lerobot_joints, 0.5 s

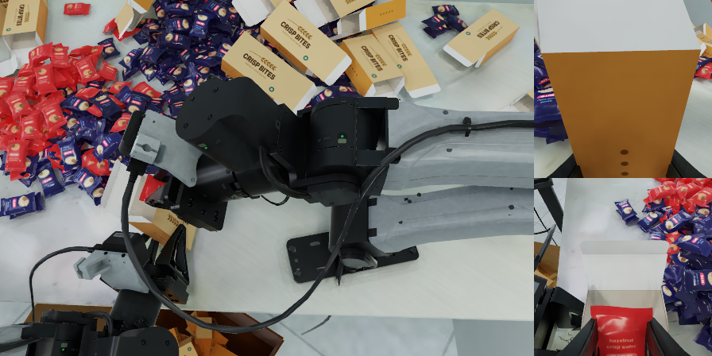R joints 72 41 32 -27 0 2, 83 -146 185, 25 77 -59, 95 -33 -3, 29. L joints -101 138 86 11 -74 -55, 64 -128 79, 91 -38 -17, -33 -90 27, 39. Camera -127 -236 610, 42 -9 -90, -20 -98 0
{"right_j1.pos": 72.0, "right_j2.pos": 41.1, "right_j3.pos": 32.4, "right_j4.pos": -27.4, "right_j5.pos": -0.4, "right_j6.pos": 1.7, "right_grip.pos": 30, "left_j1.pos": -100.6, "left_j2.pos": 137.6, "left_j3.pos": 86.5, "left_j4.pos": 11.0, "left_j5.pos": -74.4, "left_j6.pos": -55.0, "left_grip.pos": 40}

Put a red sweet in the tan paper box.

{"right_j1.pos": 72.7, "right_j2.pos": 40.6, "right_j3.pos": 16.7, "right_j4.pos": 9.3, "right_j5.pos": 1.5, "right_j6.pos": 1.9, "right_grip.pos": 27, "left_j1.pos": -100.6, "left_j2.pos": 137.6, "left_j3.pos": 86.5, "left_j4.pos": 11.0, "left_j5.pos": -74.3, "left_j6.pos": -55.2, "left_grip.pos": 38}
